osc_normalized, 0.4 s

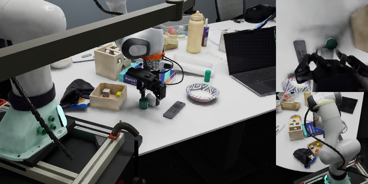R 456 -194 15, -4 0 -100, 30 95 -1, 79. Camera -514 -541 666, 80 33 -50, 39 -92 0

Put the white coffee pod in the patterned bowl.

[0.002, 0.000, 0.002, -0.001, -0.002, -0.006, 0.20]
